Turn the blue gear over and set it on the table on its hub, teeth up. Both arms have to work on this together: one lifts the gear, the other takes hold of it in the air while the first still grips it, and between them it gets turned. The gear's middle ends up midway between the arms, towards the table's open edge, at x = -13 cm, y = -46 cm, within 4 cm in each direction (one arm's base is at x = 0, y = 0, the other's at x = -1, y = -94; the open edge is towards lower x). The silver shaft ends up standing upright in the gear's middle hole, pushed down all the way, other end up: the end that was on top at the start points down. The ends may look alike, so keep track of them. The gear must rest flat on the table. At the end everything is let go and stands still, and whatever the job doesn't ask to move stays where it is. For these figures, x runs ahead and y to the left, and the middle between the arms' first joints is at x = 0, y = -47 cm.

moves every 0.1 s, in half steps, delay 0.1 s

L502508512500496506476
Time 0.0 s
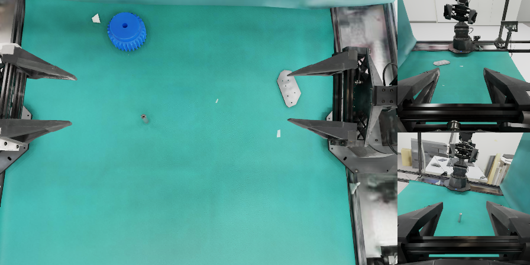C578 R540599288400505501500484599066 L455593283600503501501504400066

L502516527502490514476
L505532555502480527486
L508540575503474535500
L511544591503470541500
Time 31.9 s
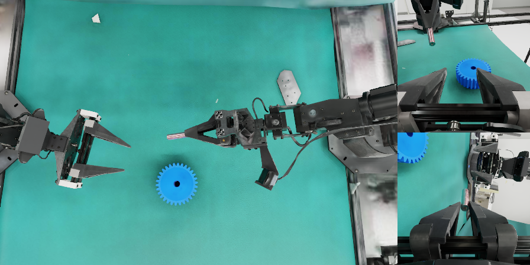C578 R500631280410543496457410498011 L466634263597510480479505402044

R494510441507488437490 L476516485502506506500
R494510441507488437490 L484512497
R494512443509488436490 L487510500
R496518442511488436490 L488510502
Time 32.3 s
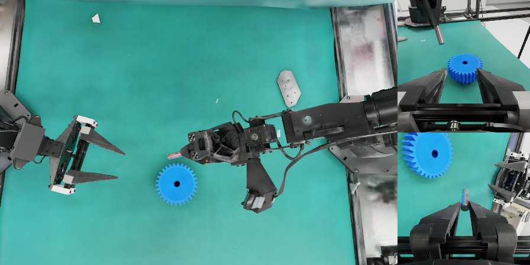C578 R499631272428570494431428491011 L464635261597511477476505403044

R496518441511488437490 L490510501
R496514441511488437490 L490510501
R497526453511492448490 L492506501
R497538463508494460490 L494506502
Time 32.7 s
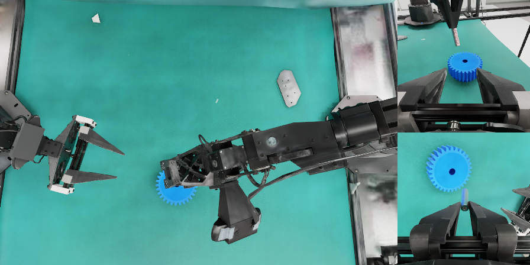C578 R497633262461592496410462480011 L463636261597512477476505403044

R497542478505496477490
R498540486503498489490
R499524492
R499512496
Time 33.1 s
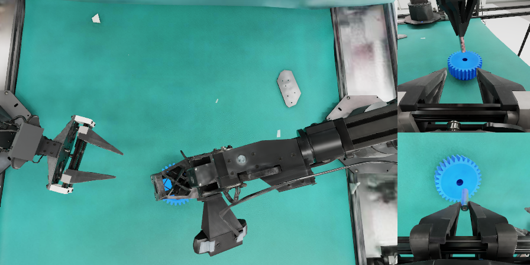C578 R496639260470595498407470478011 L463636261597512477476505403044

R501506496
R503506495
R503506495
R503504495
R503504495
R502504499
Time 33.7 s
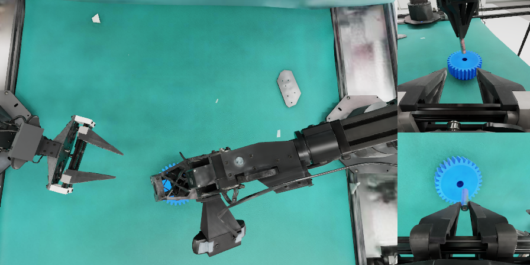C578 R496640259471596498407471478011 L463636261597512477476505403044

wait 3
R499508498
R501516497
R501516497
R504520499
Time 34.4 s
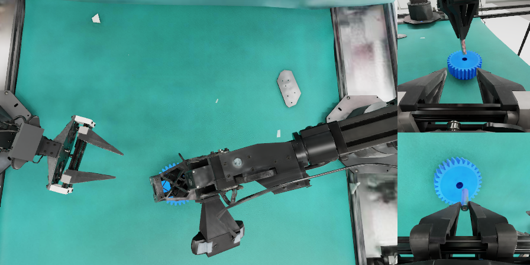C578 R496640259470595498407470478011 L463636261597512477476505403044

R506524500
R511528501499498496490
R511526501
R509526503
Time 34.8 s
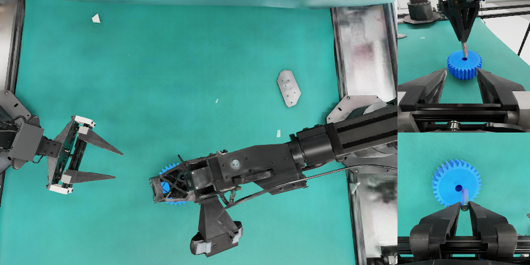C578 R495643258470595497407470478011 L463636261597512477476505403044

R508520504
R508516506
R508512506
R508512506
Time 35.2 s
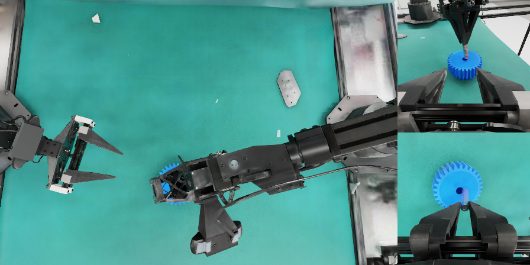C578 R495644258470595496407470478011 L463636261597512477476505403044

R510512505
R506510506
R503504503
hold
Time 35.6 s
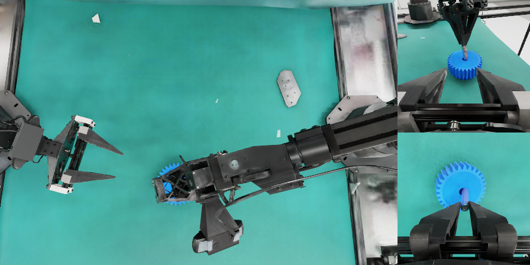C578 R496645258471596497407471478011 L463636261597512477476505403044

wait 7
R501502502
R503506503
R506506504
R508508506
R510508505
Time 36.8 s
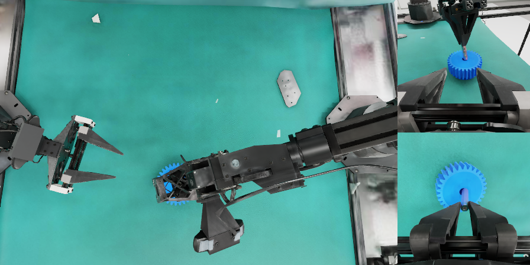C578 R496645258470595496407470478011 L463636261597512477476505403044

R512508505
R509506503502502493490
R504504501503502489490
R500504500507500481490
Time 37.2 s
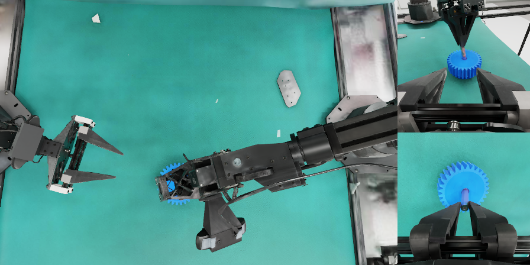C578 R498646259473596497406473478011 L463636261597512477476505403044

R491504499507500477490
R491506497508500472490
R489506497507502470490
R489506497508502472490
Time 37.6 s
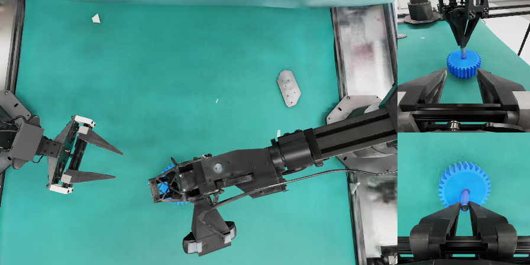C578 R497647259485599501404486477011 L463636261597512477476505403044

R489502497507502475490
R491504499506502486490
R492504501503500495490
R489502499
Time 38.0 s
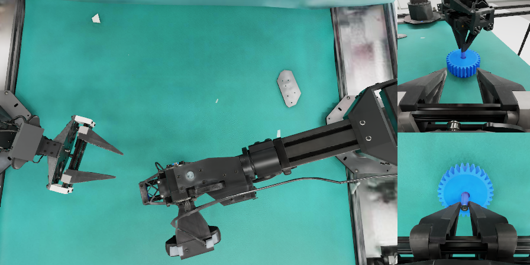C578 R496649259499600505403500477011 L463636261597512477476505403044

R491504499
R491504499
R491502499
R494506500
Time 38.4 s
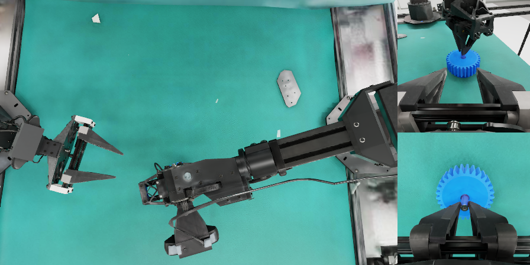C578 R496651258500600505403501477011 L463636261597512477476505403044

R496510499
R496510501
R496510501
R497512499
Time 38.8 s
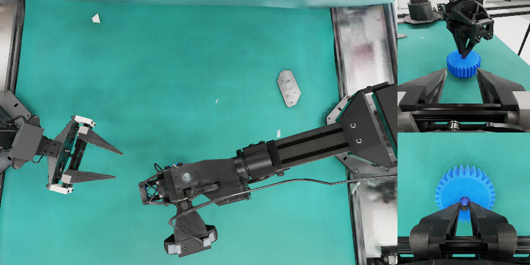C578 R495654258499600505403500477011 L463636261597512477476505403044

R497510499
R498508501
R499510503
R499506503
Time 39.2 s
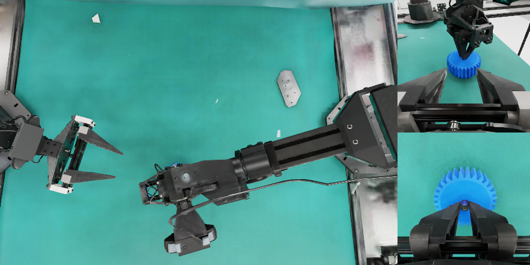C578 R495656258499600504403500477011 L463636261597512477476505403044

hold
hold
hold
R500500500502500499514
R500500500502500499514
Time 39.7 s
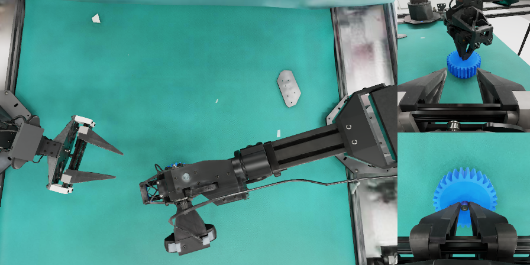C578 R495656258498600504403499477013 L463636261597512477476505403044

R498500501502500499512
hold
hold
hold
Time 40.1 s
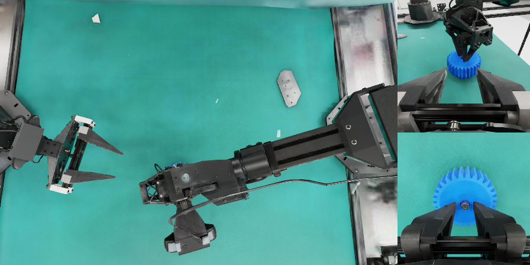C578 R495656259499600505403500477024 L463636261597512477476505403044

hold
R499486498499500498521
R499468498500500500521
R504438499498500501512
R504410499
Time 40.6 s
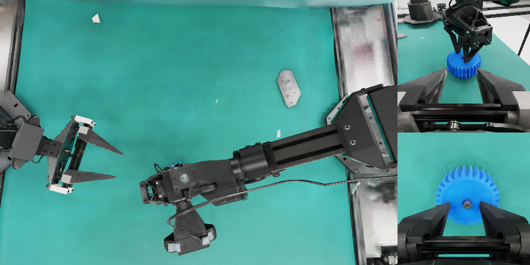C578 R496655259502600506403503477044 L463636261597512477476505403044

R506394500498500507500
R508394499497500509500
R506414500497500509500
R504432499496500508500
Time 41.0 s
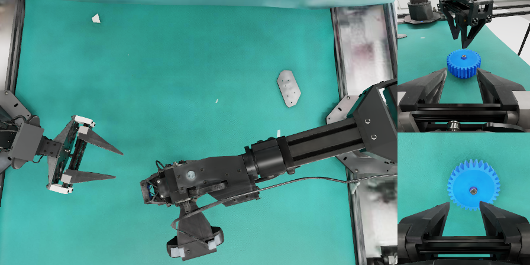C578 R498644260503600506403504477045 L463636261597512477476505403044

R499452496496500508500
R495464497498500507500
R494468496496500508500
R494470496496500508500
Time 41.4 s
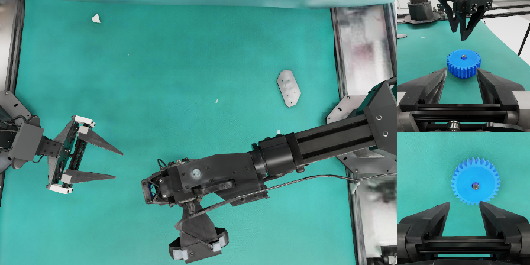C578 R499640260503600506403504477045 L463636261597512477476505403044

R494472496496500508500
R495472497498500507500
R495478497497500505500
R495488497
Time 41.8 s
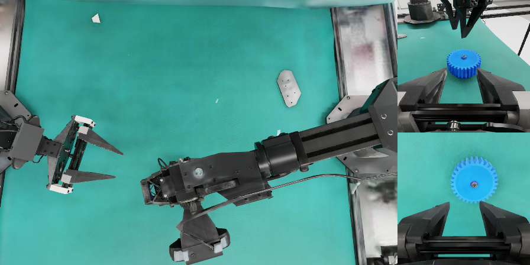C578 R499638260501600506403502477045 L463636261597512477476505403044

R497492497
hold
hold
hold
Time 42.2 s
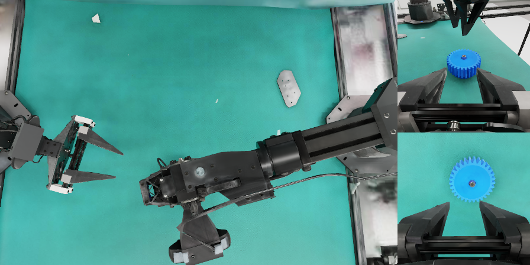C578 R498636259500600505403501477045 L463636261597512477476505403044

hold
hold
hold
hold
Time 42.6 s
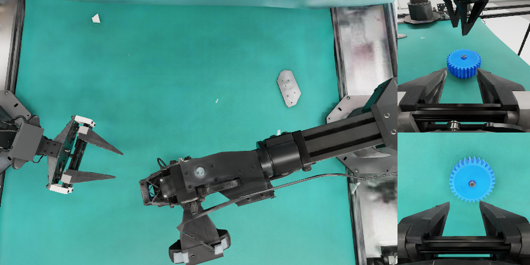C578 R498636259500600505403501477045 L463636261597512477476505403044

hold
hold
hold
hold
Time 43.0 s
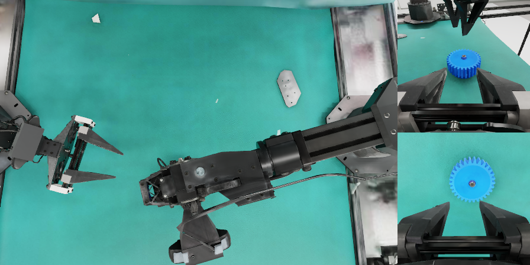C578 R498636259500600505403501477045 L463636261597512477476505403044

hold
hold
hold
hold
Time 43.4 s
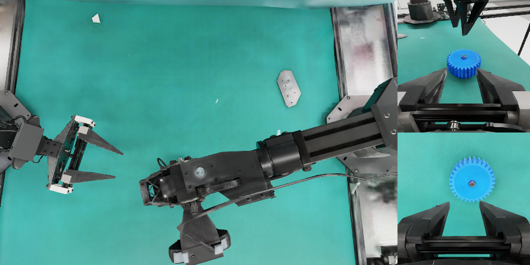C578 R498636259500600505403501477045 L463636261597512477476505403044

done
